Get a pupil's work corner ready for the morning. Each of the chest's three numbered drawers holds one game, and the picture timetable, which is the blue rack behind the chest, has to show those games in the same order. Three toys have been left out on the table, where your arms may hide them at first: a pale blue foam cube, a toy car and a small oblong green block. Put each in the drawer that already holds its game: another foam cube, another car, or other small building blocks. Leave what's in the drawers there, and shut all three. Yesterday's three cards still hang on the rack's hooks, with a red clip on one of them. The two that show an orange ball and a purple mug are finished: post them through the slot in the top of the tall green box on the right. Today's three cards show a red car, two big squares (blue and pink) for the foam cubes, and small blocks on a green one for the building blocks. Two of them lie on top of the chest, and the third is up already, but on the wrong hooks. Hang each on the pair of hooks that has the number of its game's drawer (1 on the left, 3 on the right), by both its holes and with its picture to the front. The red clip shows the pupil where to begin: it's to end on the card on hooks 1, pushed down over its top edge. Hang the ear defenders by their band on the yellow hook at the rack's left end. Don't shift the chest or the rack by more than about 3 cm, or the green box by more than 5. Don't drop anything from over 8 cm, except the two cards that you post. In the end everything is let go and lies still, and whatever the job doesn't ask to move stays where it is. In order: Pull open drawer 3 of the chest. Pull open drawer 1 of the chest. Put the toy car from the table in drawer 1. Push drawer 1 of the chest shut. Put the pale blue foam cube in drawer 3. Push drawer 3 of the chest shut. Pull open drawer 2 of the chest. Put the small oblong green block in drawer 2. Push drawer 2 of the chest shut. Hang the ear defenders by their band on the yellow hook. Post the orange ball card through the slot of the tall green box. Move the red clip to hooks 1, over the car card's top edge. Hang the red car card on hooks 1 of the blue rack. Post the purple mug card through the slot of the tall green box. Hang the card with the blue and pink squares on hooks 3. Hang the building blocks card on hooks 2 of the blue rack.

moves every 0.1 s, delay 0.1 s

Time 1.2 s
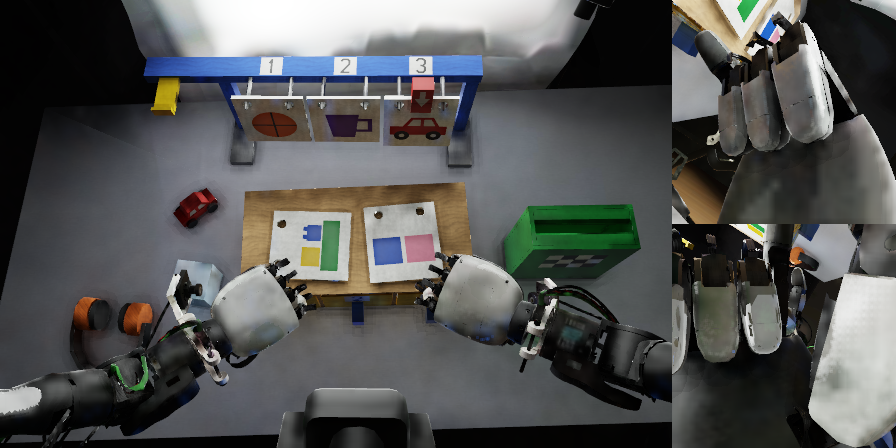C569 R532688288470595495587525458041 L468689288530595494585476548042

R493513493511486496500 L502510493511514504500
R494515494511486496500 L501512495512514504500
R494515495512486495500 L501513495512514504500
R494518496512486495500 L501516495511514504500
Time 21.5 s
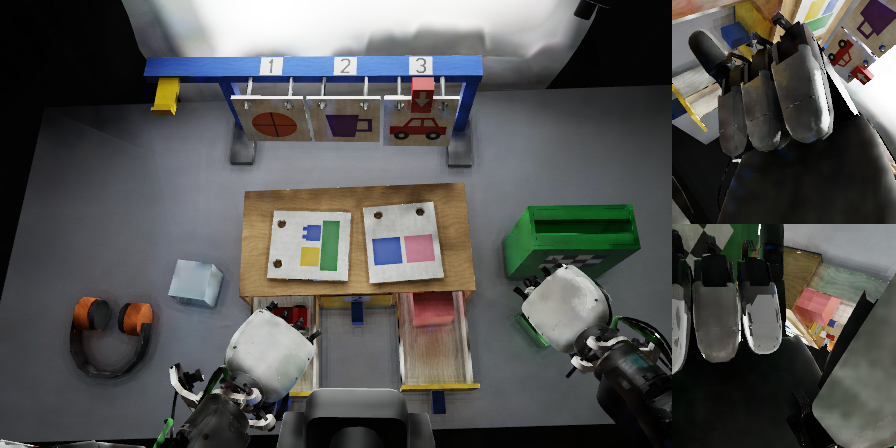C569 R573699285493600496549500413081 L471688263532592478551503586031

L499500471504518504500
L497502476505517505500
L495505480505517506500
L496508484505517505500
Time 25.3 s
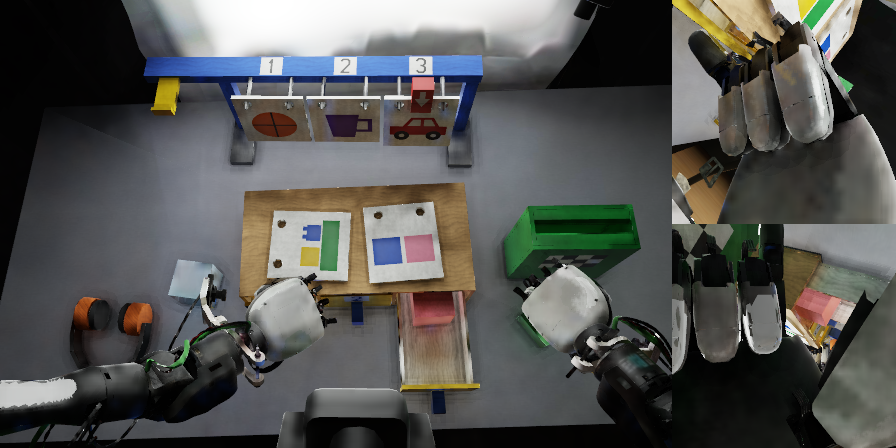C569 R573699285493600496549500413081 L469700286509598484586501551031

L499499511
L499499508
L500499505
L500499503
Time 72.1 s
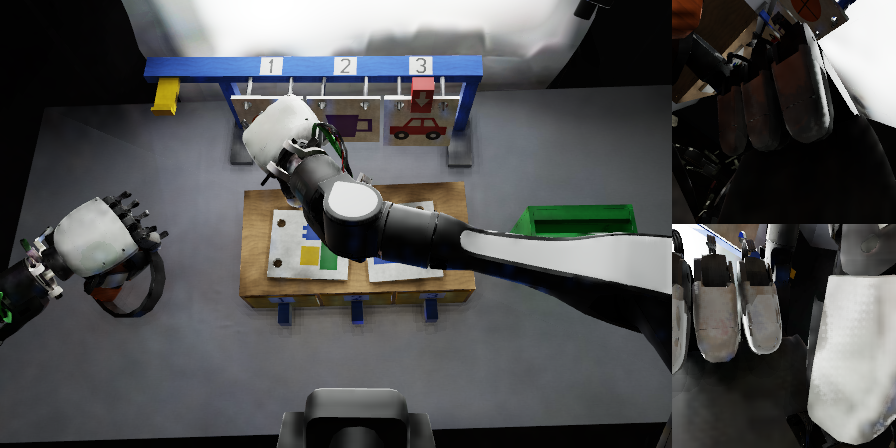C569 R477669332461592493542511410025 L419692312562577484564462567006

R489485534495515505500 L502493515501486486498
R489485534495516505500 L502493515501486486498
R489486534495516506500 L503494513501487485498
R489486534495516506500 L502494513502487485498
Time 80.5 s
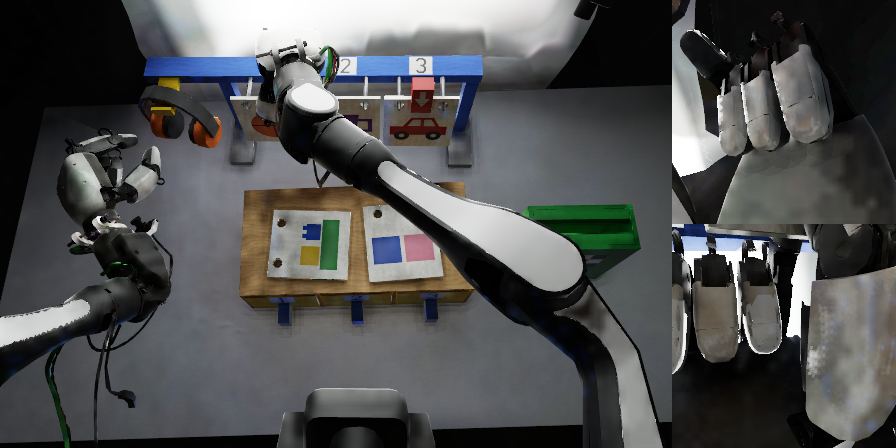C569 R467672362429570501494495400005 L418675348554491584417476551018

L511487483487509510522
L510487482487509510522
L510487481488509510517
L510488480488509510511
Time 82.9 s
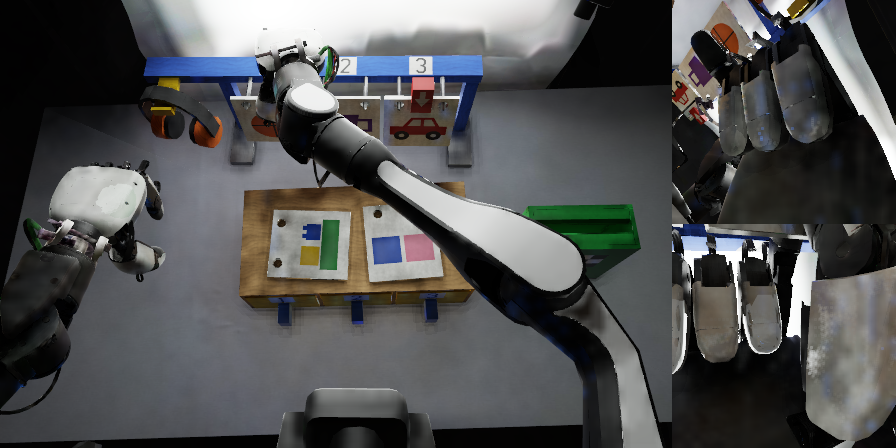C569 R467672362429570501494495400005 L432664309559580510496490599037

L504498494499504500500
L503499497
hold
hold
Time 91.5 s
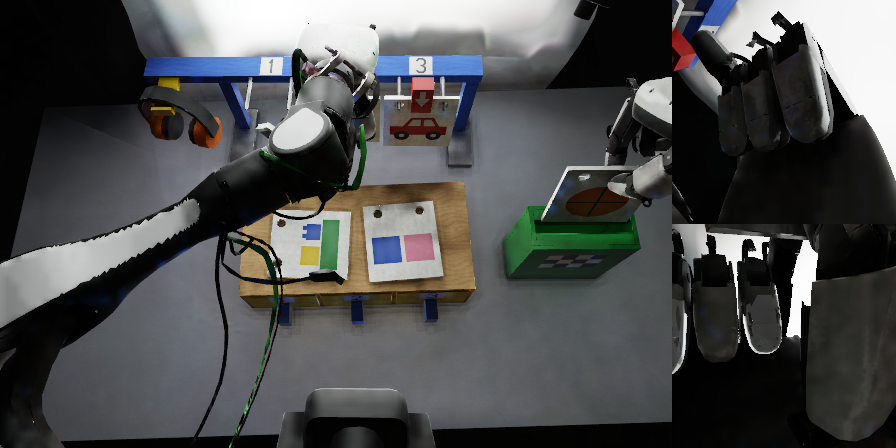C569 R574646316429570491498485401004 L501651346560580507499491600037

R504504500
R502502500
hold
hold
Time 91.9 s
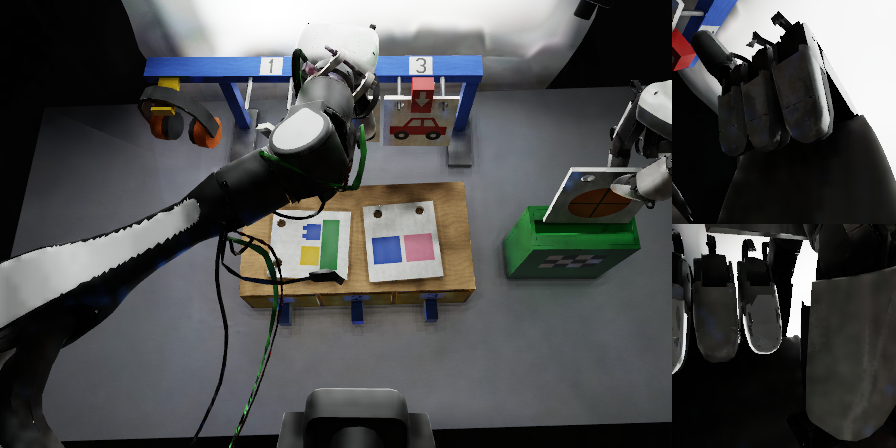C569 R575646316429570491497485401004 L501651346560580507499491600037

R502506500500498500499
R504511499501497500499
R504517498
R503520497
R502514497
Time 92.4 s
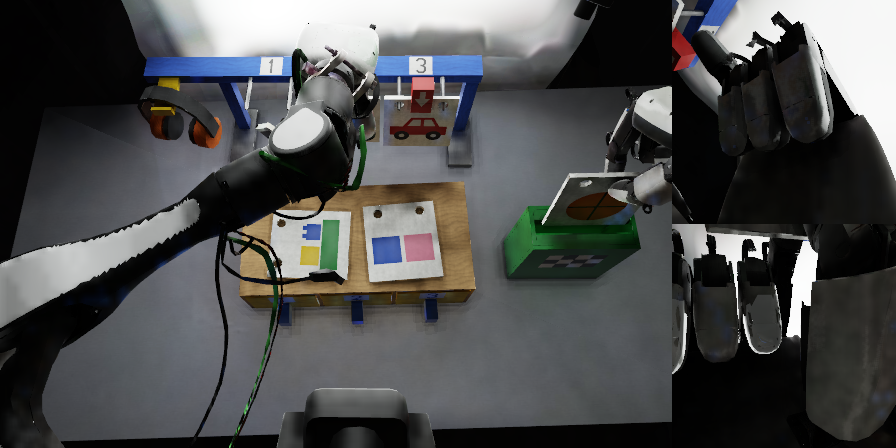C569 R576651316429569490500486401004 L501651346560580507499491600037

R501511498
R500510498
R500511498
R500510498
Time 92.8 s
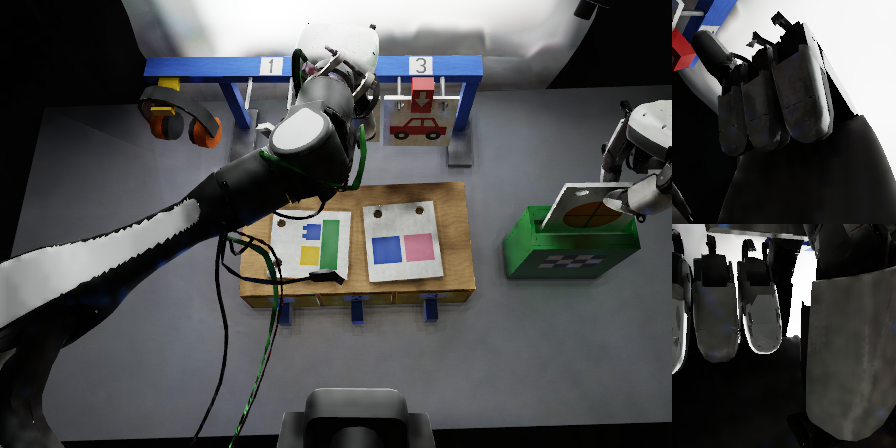C569 R576655315429569490500486401004 L501651346560580507499491600037

R501506498
R500505499
R499506499
R500508498
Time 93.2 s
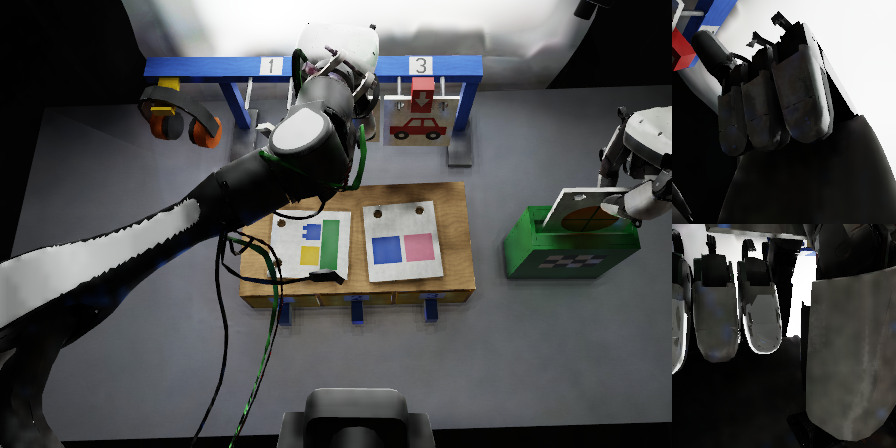C569 R576658315429569490500486401004 L501651346560580507499491600037

R501508498
R500504499
hold
hold
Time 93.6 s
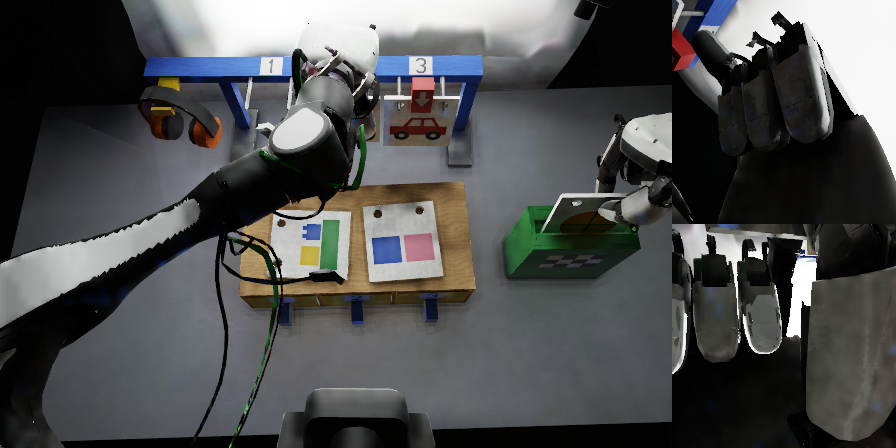C569 R577660314429570490499485401004 L501651346560580507499491600037

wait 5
R500500500500499500527 L510498507498501498500
R500500500500499500527 L520497514496501496500
R500500500500500500519 L528498520496502495500
R501501500500500500512 L534497521497503494500
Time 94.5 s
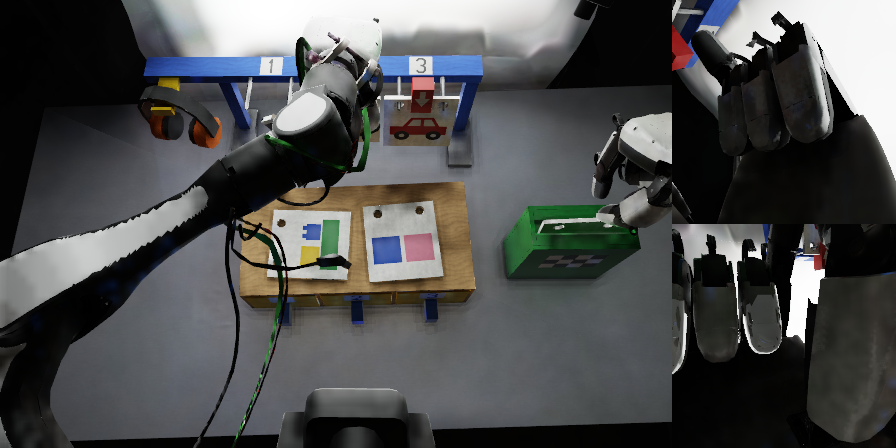C569 R576660314429569490500486401016 L504652349562578504499496600037

R501501500500500500508 L534501521497503494500
R501500500500500500506 L532504521497503494500
R500492500500500500505 L531503520494502495500
R500484500500500499505 L531502519491501495500
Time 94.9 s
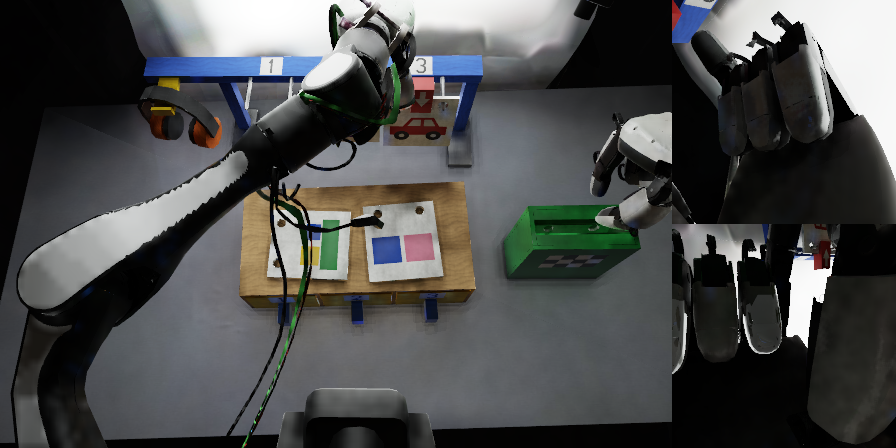C569 R577660314429570490500486401022 L517652358569572496504502600037

R491483493500502498500 L522508514494500496500
R481486486501503497500 L512516507497499498500
R471494479502502495496 L504520501
R467500479504502493500 L500522500
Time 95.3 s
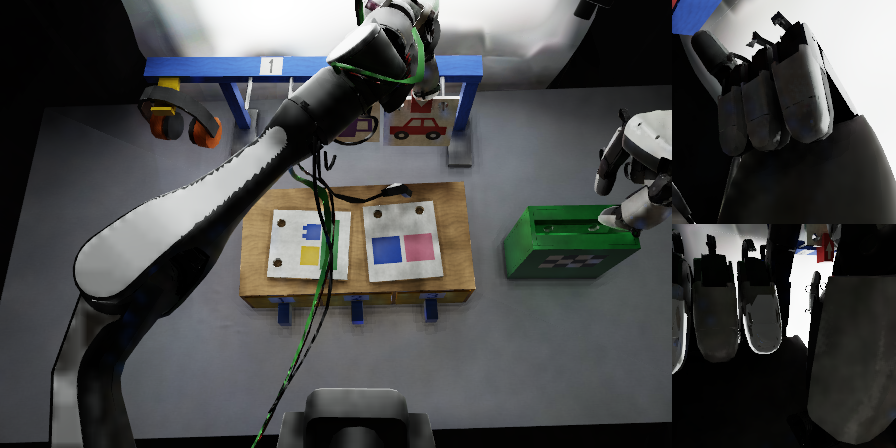C569 R573655312431572495494487401022 L523656361571569491504508600037

R479504484503500494500 L500513500
R481502485503499495500 L500509500
R482501487503502495500 L501509500
R482502485502501494500 L501509500
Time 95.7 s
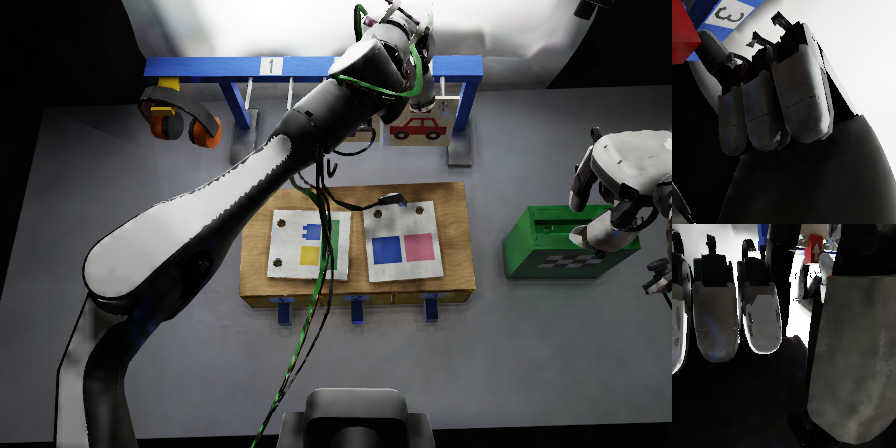C569 R565655306435576501488491401022 L523661361571570491503509600037

R484502488501500496500 L501508499
R488502490501500497500 L501504499500501501461
R491502491501500497500 L501501500501501500461
R490502492 L501500500501500500477
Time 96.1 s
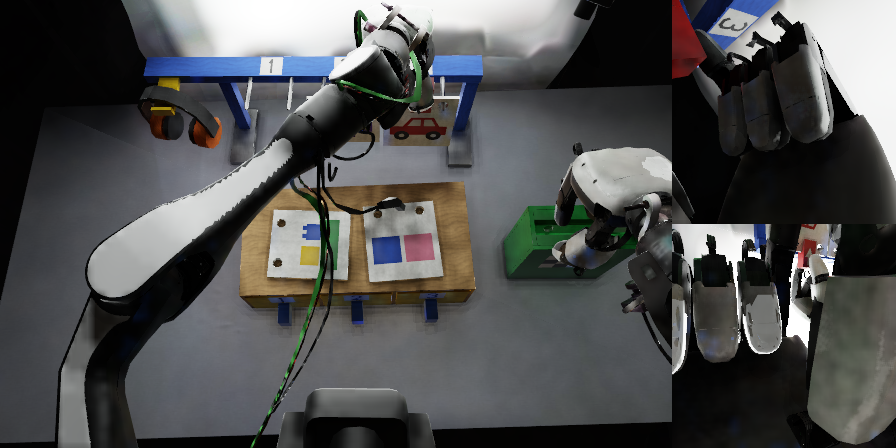C569 R560656302439579504486493401022 L522664361571570491503509600023

R491502493501499498500 L501500500500500500483
R493501494 L502500499500501500483
R493501494501500498500 L501500499500500500483
R493501495
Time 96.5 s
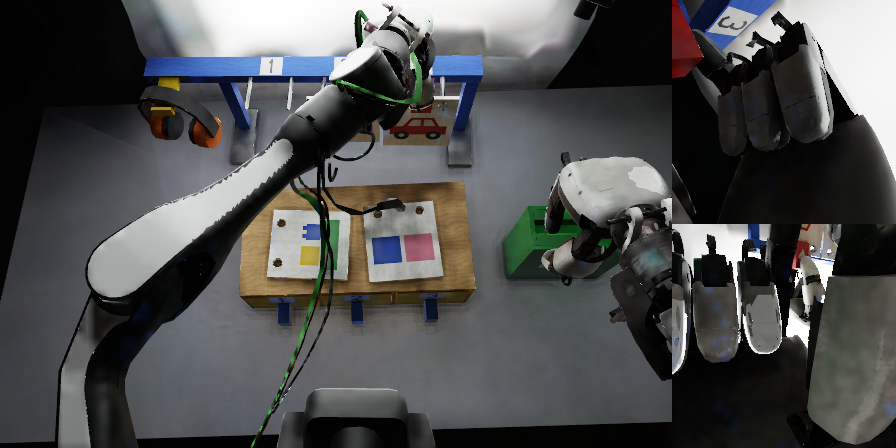C569 R557656300440580506485496401022 L523664361571570491504509600020

R494502495
R496501497
R498501498
R499500499
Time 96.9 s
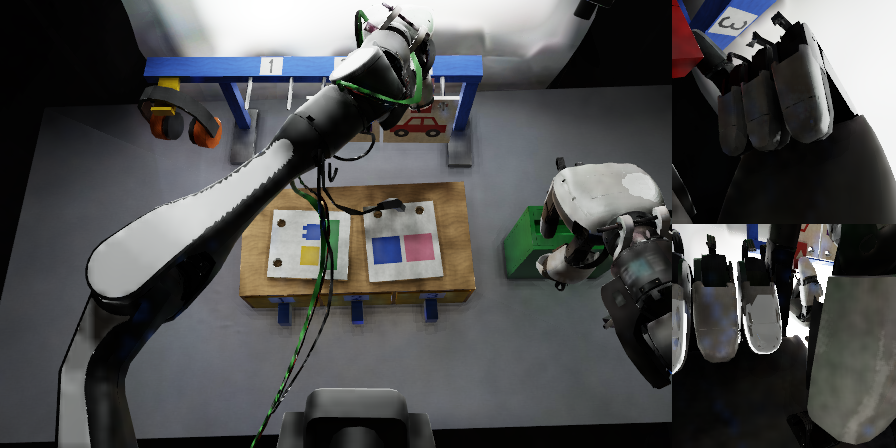C569 R556656299441581506484496401022 L523664361571570491504509600020

hold
R494501510500499499500 L501490501
R490502520499498498500 L501481502
R485502529499497497500 L501476502
R484501533499497497500 L501475503
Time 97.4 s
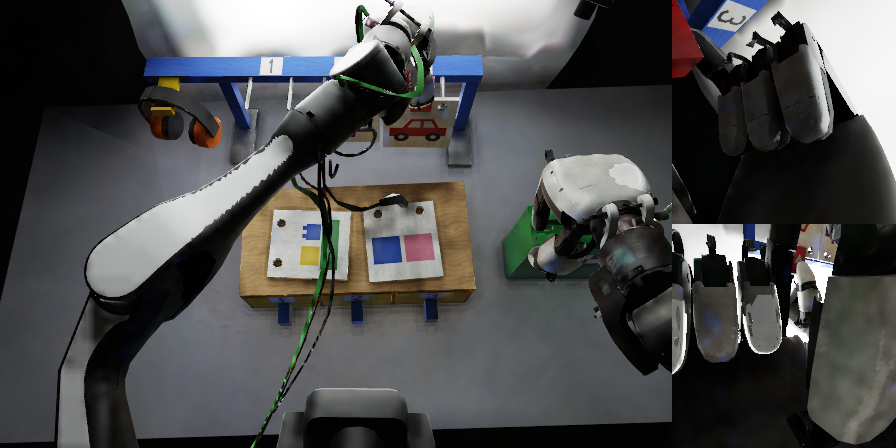C569 R553657305442582504486495401022 L523659361570570491504509600020

R483501533499497497500 L494479500501502498490
R483500534499498497500 L486482498501504497490
R482501533499498497500 L474492493501506497490
R481502533499498497500 L464501490502507497490
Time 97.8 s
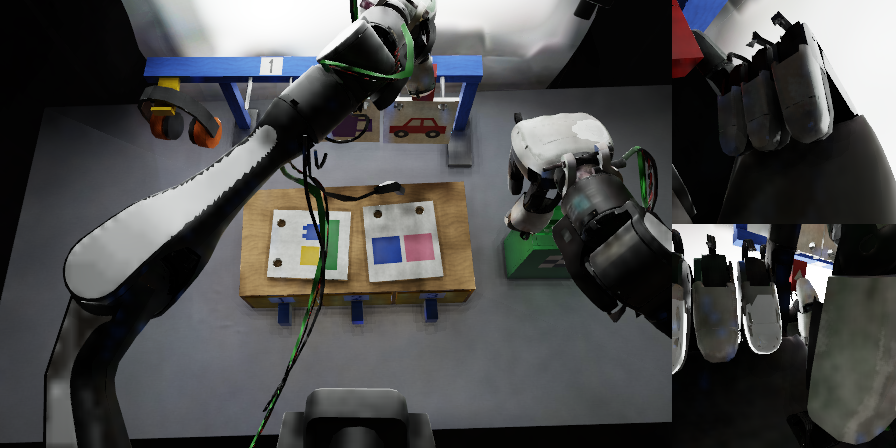C569 R547657317446584502489495401022 L520653359572569487511507599020

R480503533499498497500 L461505487501508496490
R479504533500498497500 L461506485501507496490
R480504533 L463505484501506496490
R480505532499499497500 L464504482501506497490
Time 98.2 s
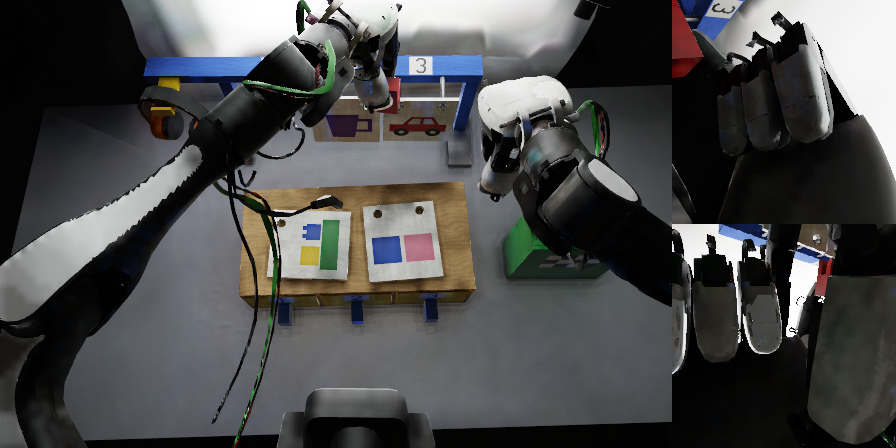C569 R540658329449586500491494401022 L507655354573566480522505597020

R482505533500499497500 L465503482502505496490
R481504533500499497500 L465503482502504496490
R481503533500499497500 L464504481501503497490
R481502533500500497500 L464504481501502497490
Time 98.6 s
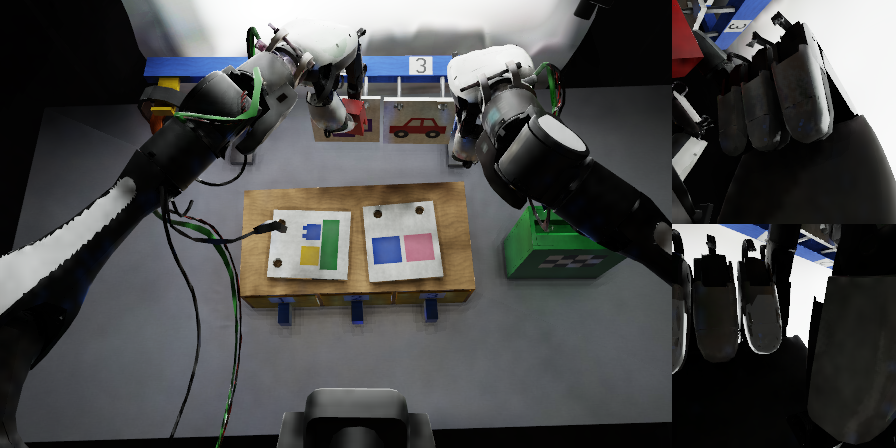C569 R534660340452588499492495401022 L496656347574563476529503596020

R480501532500499498500 L465503482502502497490
R480501532500499498500 L465503483502502497490
R480503531500500498500 L464503484
R480506530500500497500 L463504485501499498490
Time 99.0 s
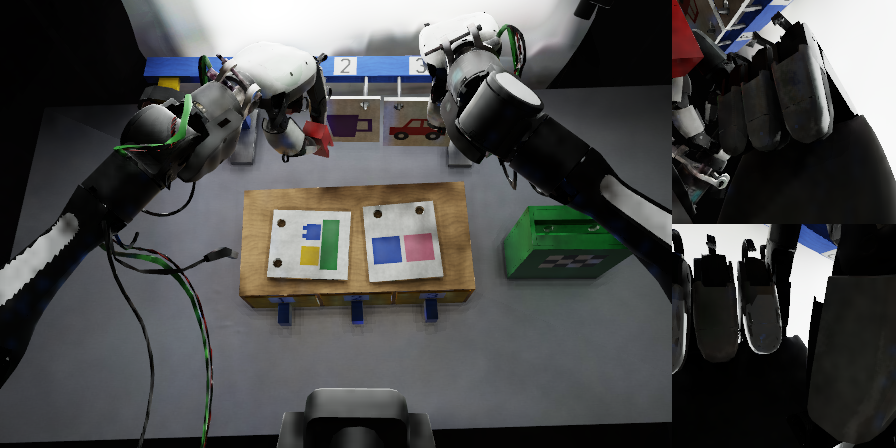C569 R527660354456590499492496400022 L482658339574562474533499594020

R486512520 L463505485502499498490
R492517511 L463505486502499499490
R498519504 L464506486502497499490
R503519503 L464506486503496499490
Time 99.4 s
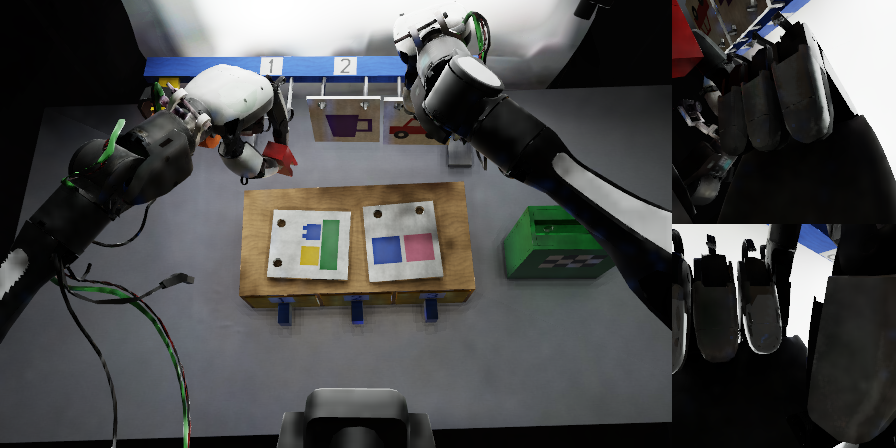C569 R522666359457590499493495400022 L469660334575561476533496594020

R503517502 L464506483503496500490
R502517502 L465505482503495500490
R501511501501500500479 L466505480503493501490
R501505501501500500479 L467504479502492502490
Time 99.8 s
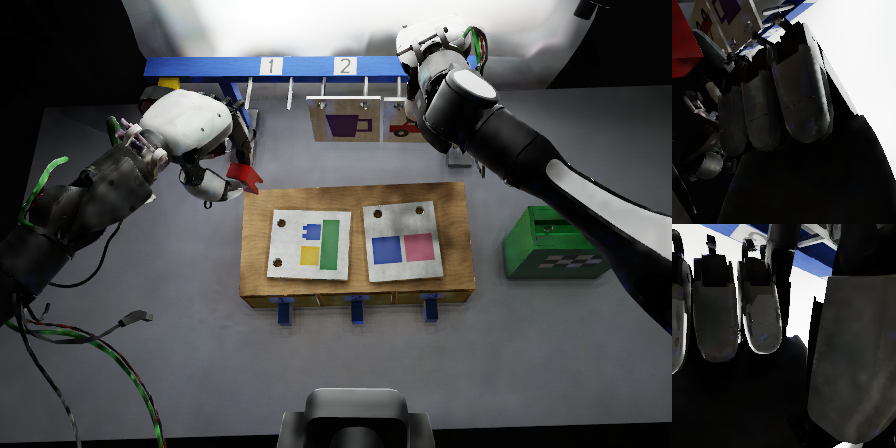C569 R523671359457590499493496400017 L459662328575563481530492595020

R500501500500500500489 L468503476503491504490
L470502475503490504490
L472502472502490506490
L475501474501490507490
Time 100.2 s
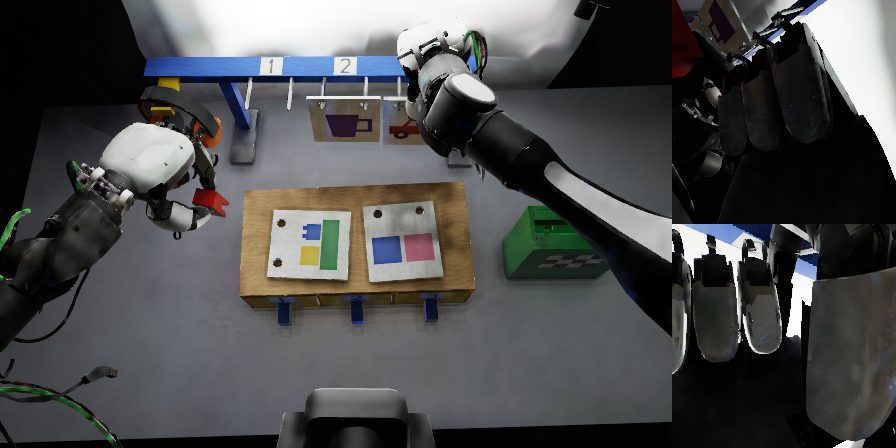C569 R523672360457591500492496400005 L446664318573568494518489598020

L483499482500492504490
L487498485499492503490
L487499487499493504490
L490499487499494504490
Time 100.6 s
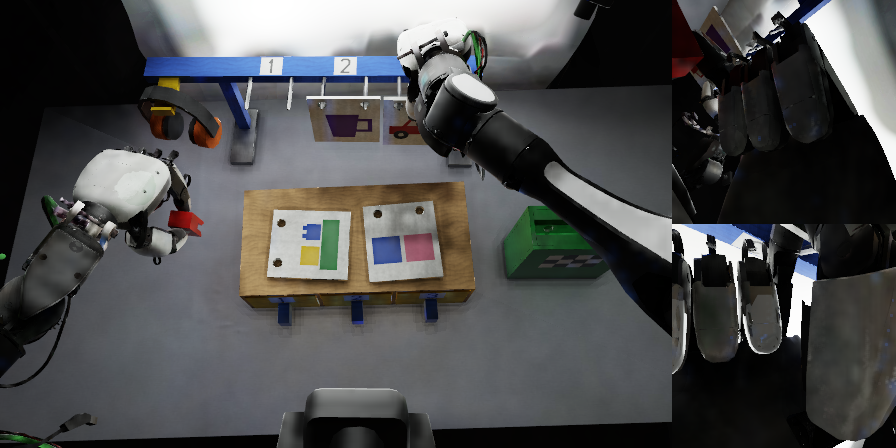C569 R523672359457590500492496400005 L440664312569573501510490599020

L490499489499494503490
L493499492499495502490
L494499494500496502490
L494498496500497501490
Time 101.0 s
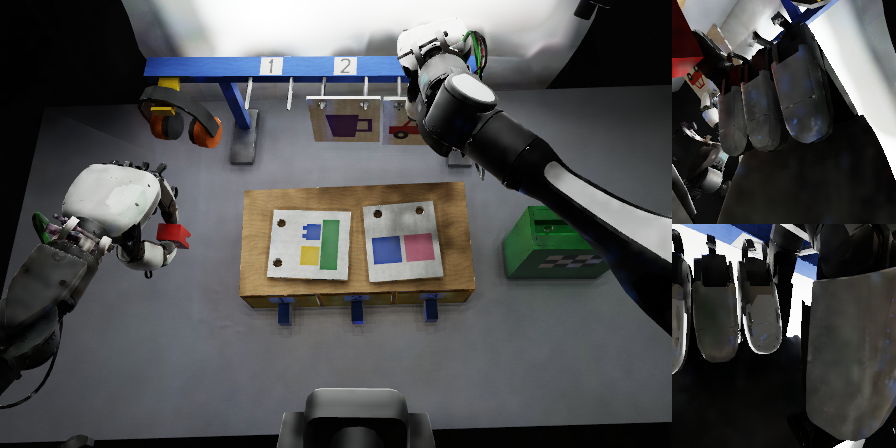C569 R523672359457590500492496400005 L437664309565576504504491600020

L493498496500497502490
L492498497500496502490
L493498496500496501490
L496498498
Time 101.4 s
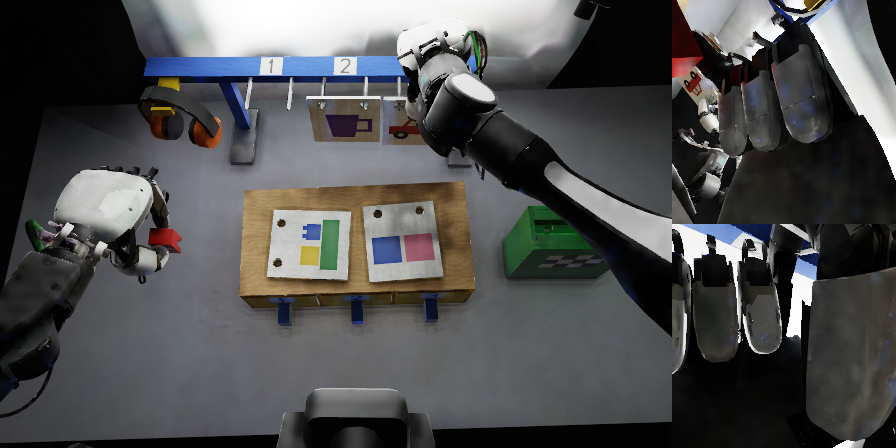C569 R523672359457590500492496400005 L434664307563577506500492600020

L497499499
hold
hold
hold
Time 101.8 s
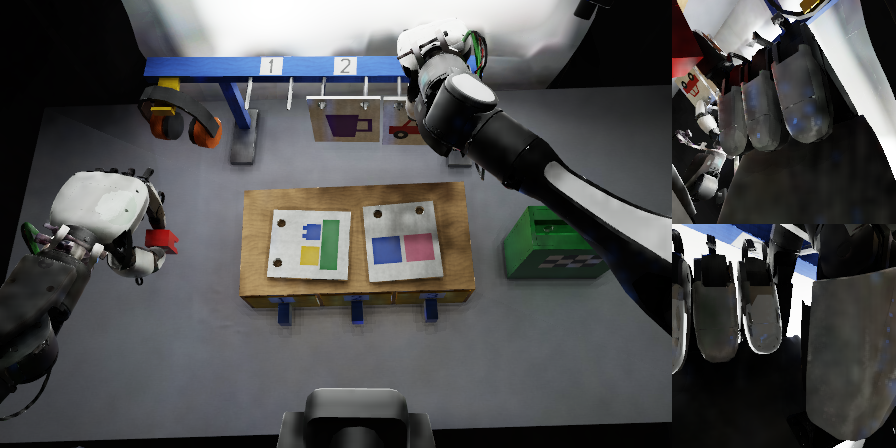C569 R523672359457590500492496400005 L434664307563577507499491600020

hold
R500497493
R501494487
R499494481
R500495479
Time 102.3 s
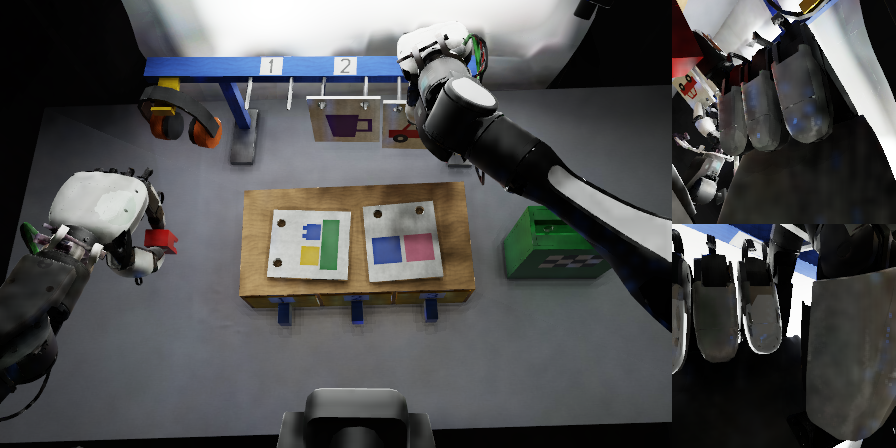C569 R523670356457590500492496400005 L433664307563577507499491600020

R490491480
R480485483501499501498
R471483491
R464484496502498501498
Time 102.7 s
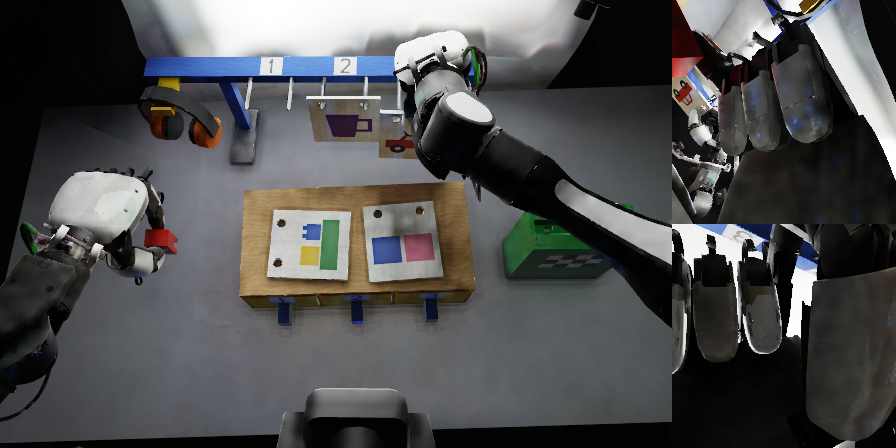C569 R519666350457590501491496400005 L433664307563577507499491600020

R461488499
R461491501
R462496501500500499498
R461499500
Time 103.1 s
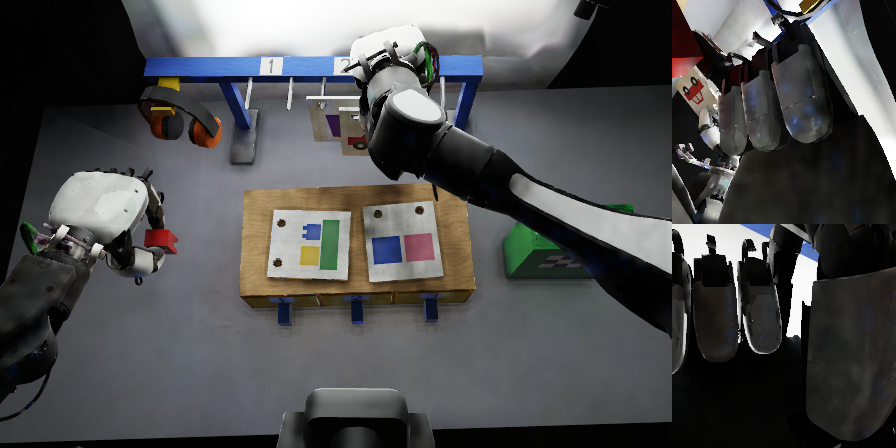C569 R504662350456590501492497400005 L433664307563577507499491600020

R460503499499500498498
R460505499
R461507500
R462508500500499499498
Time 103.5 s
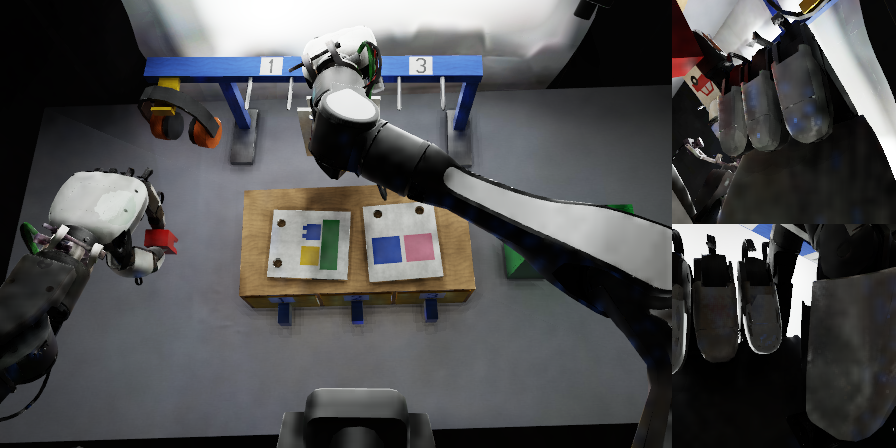C569 R489663350457590500492497400005 L433664307563577507499491600020

R462508501
R462507502
R474504501
R478504502501499500498
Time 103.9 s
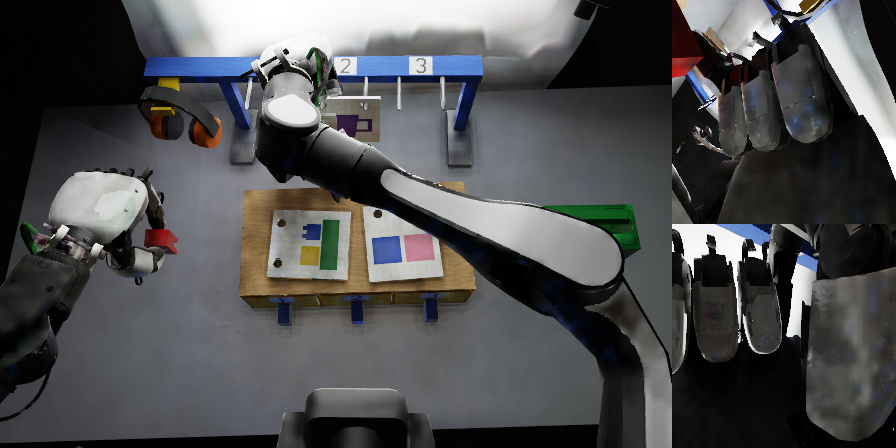C569 R478665350458591500493496400005 L433664307563577507499491600020

R480505504
R482506505
R486505504
R488505504501500500498
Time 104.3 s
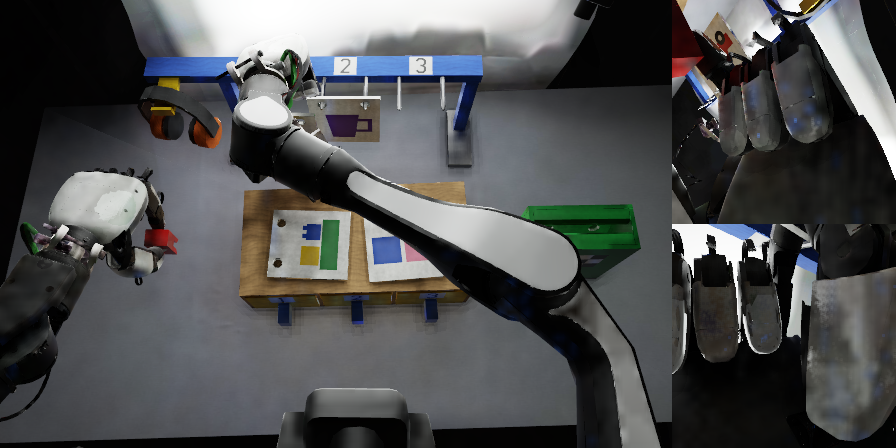C569 R471666352458591500493497400005 L433664307563577507499491600020

R492506505
R495507505
R496507505
R495506504
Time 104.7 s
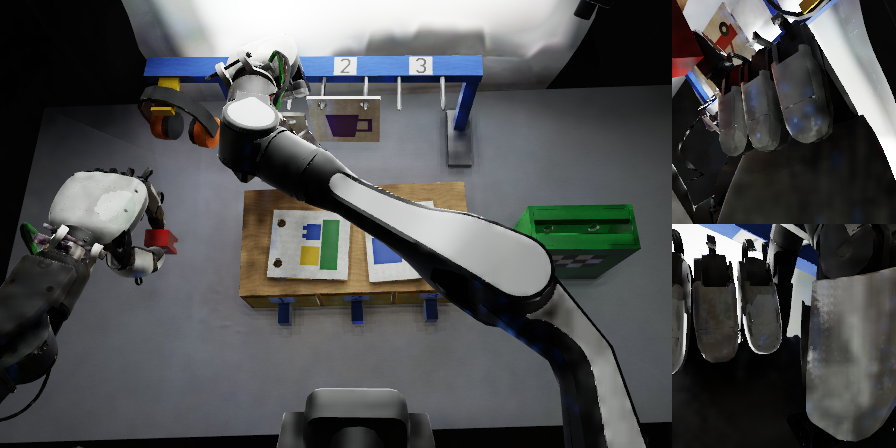C569 R468669354457590501493498400005 L433664307563577507499491600020

R494505504501500500498
R495505504
R497504502
R499502501
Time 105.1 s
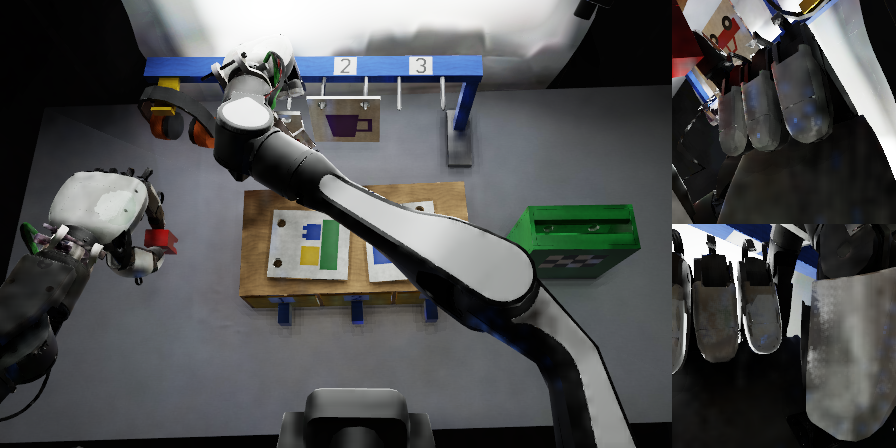C569 R466670355458591502493498400005 L433664307563577507499491600020

hold
hold
hold
R500502504501499500498
R501502507502499500498
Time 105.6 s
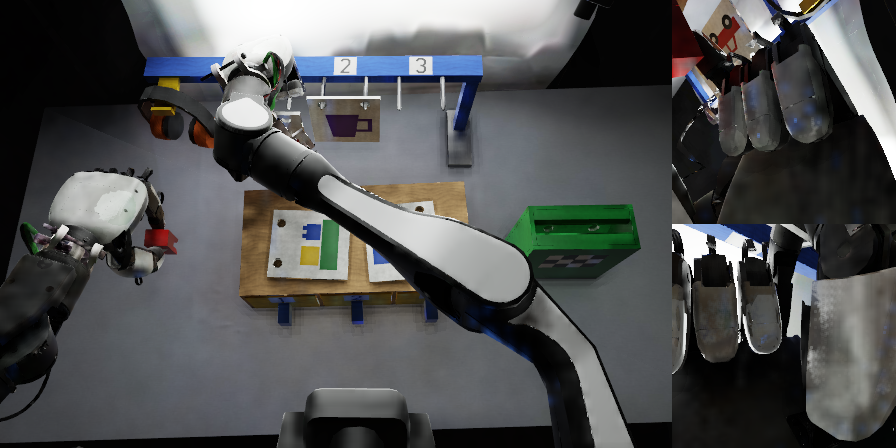C569 R466670355457590502493499400005 L433664307563577507499491600020

R502503509503499500498
R502503509503499499498
R501503509
R500502509
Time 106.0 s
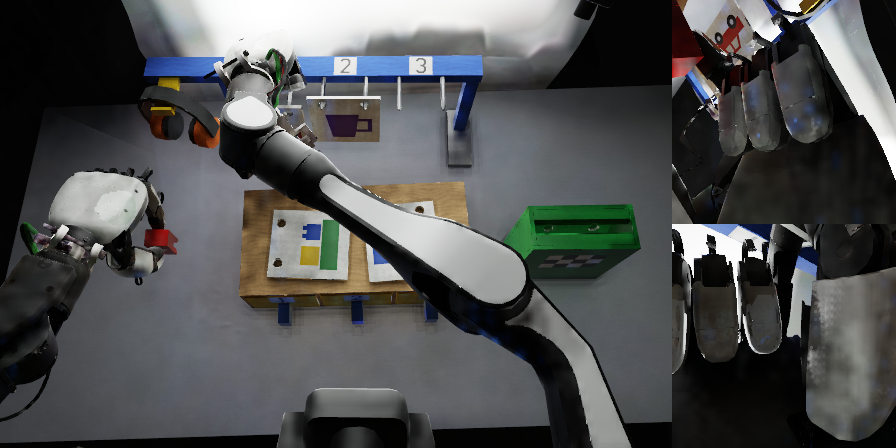C569 R467671359458591505495503400005 L433664307563577507499491600020

R499501508
R500501505
R500501505
R500501506
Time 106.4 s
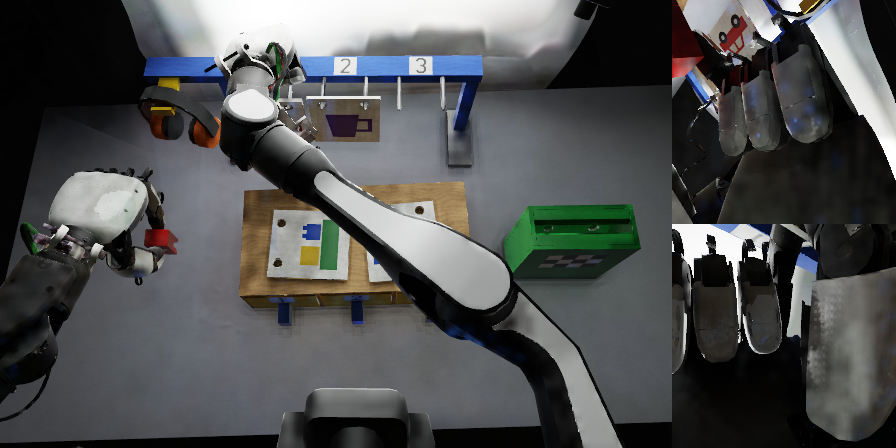C569 R466671361458591505495503400005 L433664307563577507499491600020

R500501508
R500501506
R500500503
hold
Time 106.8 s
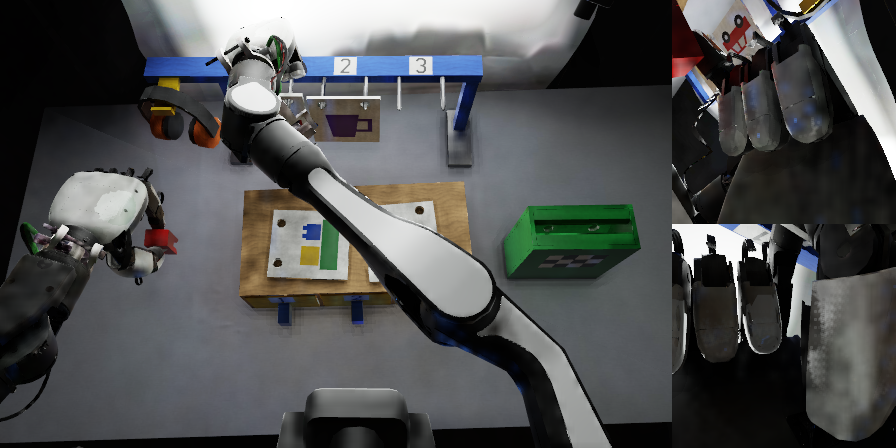C569 R467671364458591505494503400005 L433664307563577507499491600020

hold
hold
R500501500499500501517
R500501500500500501517
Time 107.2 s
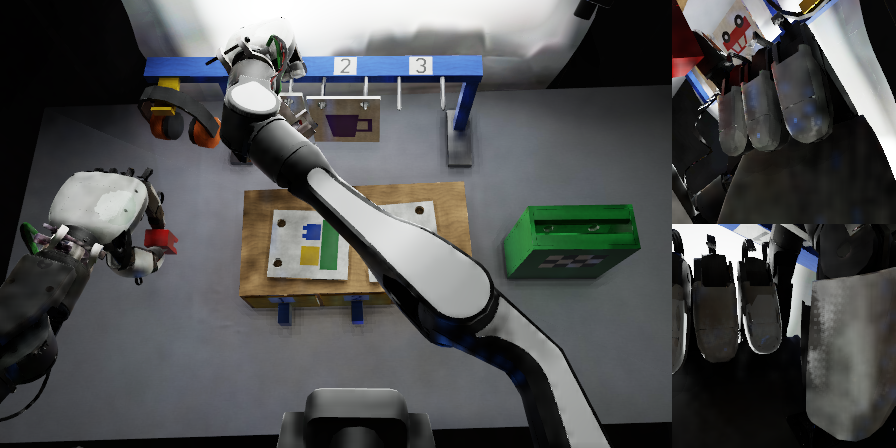C569 R466671363458590504495502400005 L433664307563577507499491600020

R501500500500500500510
R501500500500500499508
R500500500500500500506
R500500500500500500505
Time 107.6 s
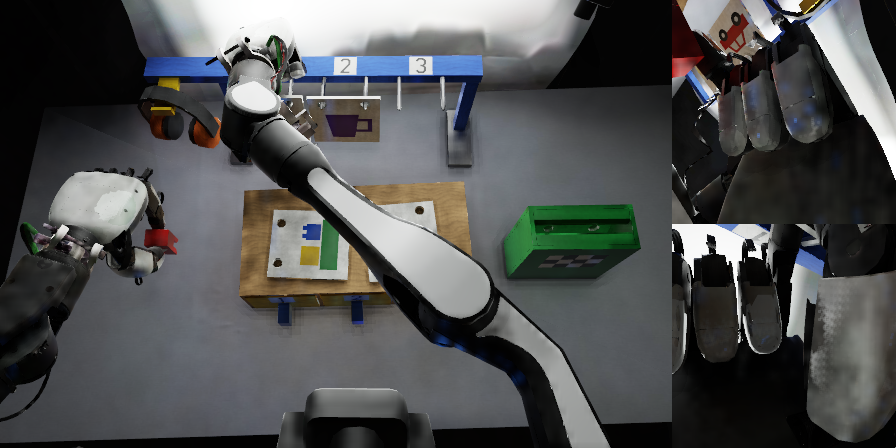C569 R466671364458591505495503400012 L433664307563577507499491600020

hold
hold
R501489500
R501478499
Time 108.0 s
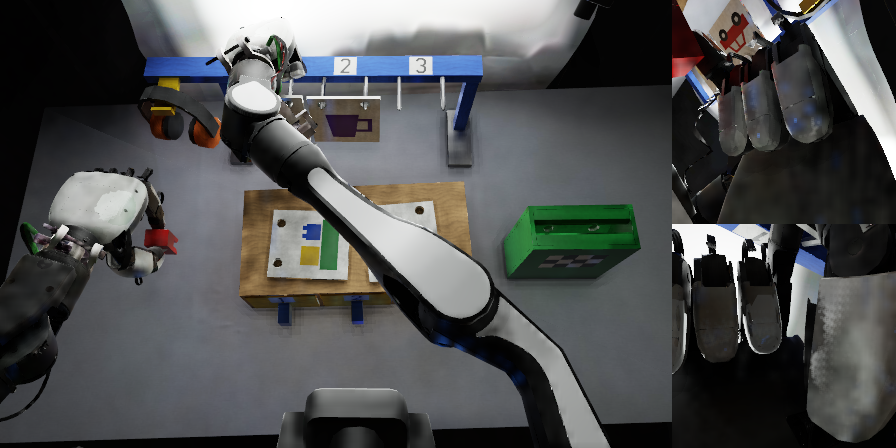C569 R466671363458591504495502400013 L433664307563577507499491600020

R502470499500500502508
R504468501500500503508
R518482501499500506507
R530495501499500510505
